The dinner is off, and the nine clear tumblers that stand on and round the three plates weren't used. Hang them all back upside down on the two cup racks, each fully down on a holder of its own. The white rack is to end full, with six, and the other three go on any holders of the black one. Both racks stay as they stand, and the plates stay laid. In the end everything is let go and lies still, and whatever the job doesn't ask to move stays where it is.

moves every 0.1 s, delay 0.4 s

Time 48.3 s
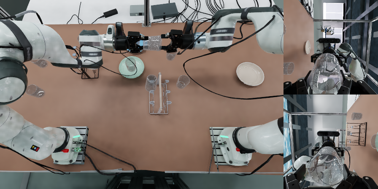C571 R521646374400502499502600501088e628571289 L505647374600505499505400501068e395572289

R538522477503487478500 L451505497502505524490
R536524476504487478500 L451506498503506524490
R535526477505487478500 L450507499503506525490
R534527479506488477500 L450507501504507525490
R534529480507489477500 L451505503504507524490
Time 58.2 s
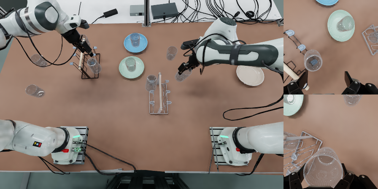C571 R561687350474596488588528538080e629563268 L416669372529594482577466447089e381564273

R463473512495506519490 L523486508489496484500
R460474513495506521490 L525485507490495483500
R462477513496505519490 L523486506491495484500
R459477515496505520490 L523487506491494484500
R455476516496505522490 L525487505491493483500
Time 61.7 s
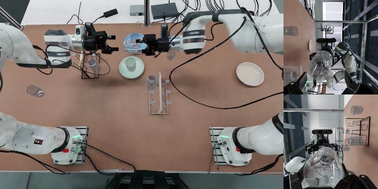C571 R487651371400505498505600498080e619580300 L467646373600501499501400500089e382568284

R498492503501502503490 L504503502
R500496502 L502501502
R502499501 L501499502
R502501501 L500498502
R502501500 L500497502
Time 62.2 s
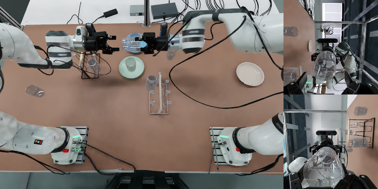C571 R486647373400501500501600500080e619580300 L468647373600500500500400500089e383568285

L500498502
hold
hold
hold
hold
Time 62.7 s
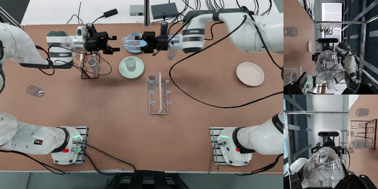C571 R486647373400500501500600500080e619580301 L468647373600500500500400500089e383568286

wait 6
L508499500
L516499500
L525500500
L531500502
L528501502
L522501502
L512501503
L505501503
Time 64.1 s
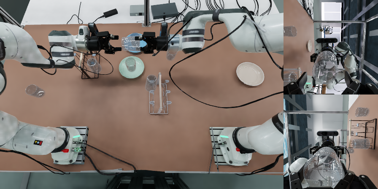C571 R486647373400500501500600499080e619580301 L473646373600500499500400499089e384569286

L502500504
L501500503
R501499500 L501499503499499500491
L501499503499499500491
L501499502499499500483
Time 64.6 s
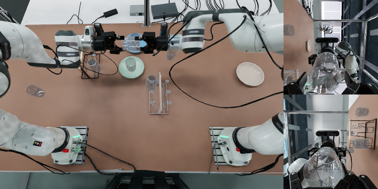C571 R486647373400500501500600500080e619580301 L478647373600500498500400499089e386569287

L501499501499499500491
L501499501499499500486
R501499500 L500499500500500500494
L498499500500500500479
L498499500500500500482
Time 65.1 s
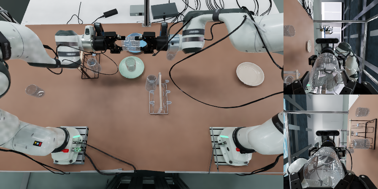C571 R486647373400500501500600500080e619580301 L479647374600500499500400500071e386569287

L498499500500500500460
L498499500500500500460
R500499500500499500514 L498498500500500500460
R500499500500499500509 L498498500
R500499500500499500509 L498498500
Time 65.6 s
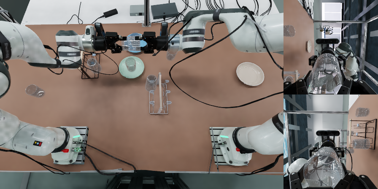C571 R486647373400500501500600500080e619580300 L479647374600500499500400500069e386569287

R500500500500500500505 L498498499
R503503500 L496498498500501501490
R507504500 L494499496
R516504500499499498500 L484499497500501505490
R526505500499498497500 L475500496501502508490
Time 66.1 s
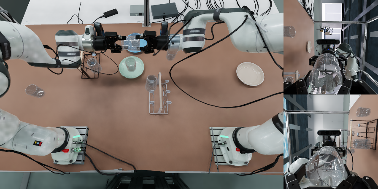C571 R486646373400499501499600500088e619580300 L478647375600500500500400500069e386569287

R535507500499496493500 L464501496501503513490
R542509499499493489500 L455501496501504518490
R544513500500491484500 L452499498502505520490
R544516501500489480500 L452498499502505522490
R541520503501489478500 L453498500502505522490
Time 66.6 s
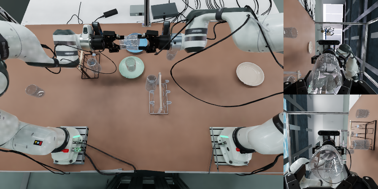C571 R491646374400501501501600501088e621578299 L473648376600504500504400501069e384569286

R539522505501488477500 L455500501502506522490
R536524509502489477500 L455502502503507522490
R533524513502489477500 L455503503503507523490
R532526516503490478500 L454504504503507523490
R531527517504490478500 L454503505503508522490
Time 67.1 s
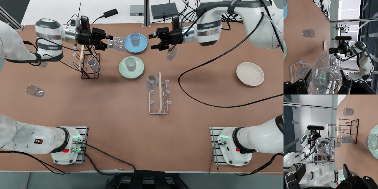C571 R507650376403521490520598503088e625575296 L457650378596527496527404500069e381566281

R530528519505490478500 L454503505503509522490
R528530520505490477500 L454503505504509522490
R526532522505491477500 L454503505504510522490
R525533523506491478500 L454503505504511522490
R525535524506492478500 L453504505504512522490
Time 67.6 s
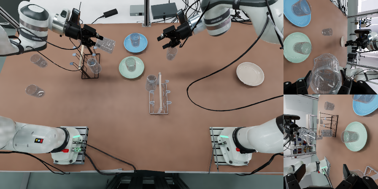C571 R524659379416550480549586513088e627575295 L437653380583555490555416494069e379565279

R525536525506492478500 L453504506504512521490
R525537525507492478500 L452505507504512521490
R525537525507493478500 L452507508504513521490
R524538525508493478500 L452508509504514521490
R524539525509494478500 L452509510505514521490
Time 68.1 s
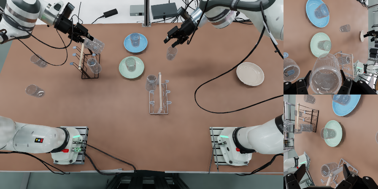C571 R536666384434571477567570524088e626576297 L422655383565574487573433483069e378565279

R523541525510495478500 L452510510506515521490
R522542526510495478500 L451511511507517521490
R519544526511496478500 L452512512509518520490
R517545525511496478500 L453512512510519520490
R509535521509497484500 L467509509507515514490
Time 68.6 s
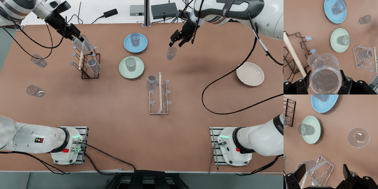C571 R548677389457588480580547536088e623578299 L405657386542590486584456470069e378566280

R505534518508497486500 L471511506507514513490
R504533517508497487500 L473513504506514512490
R505533517508498487500 L472514503507514512490
R502528515507498490500 L480511500505512509490
R500526512506498492500 L483509498504511508490
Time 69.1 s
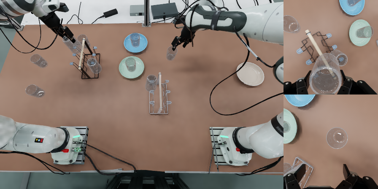C571 R557690394481598489587522544088e619581301 L388661390518598491586479454069e378566280

R499524511506498493500 L485507497504510507490
R499523510506499493500 L486506497504510507490
R499522509505499493500 L487506496503510507490
R498522508505499493500 L488505495503509506490
R497519508504498494500 L490502495502508505490
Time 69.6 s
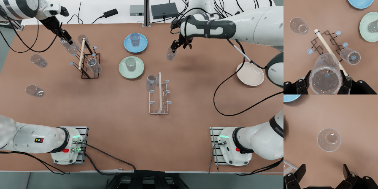C571 R560696396491599494588511546088e616583302 L381665393508600495584490446069e378566280

R497519508505498495500 L490502495503508505490
R497520508505498495500 L490502495503508505490
R497518508504498496500 L491502494502508505490
R497516507504499496500 L493500493502508504490
R496514507503499497500 L495498493501507504490
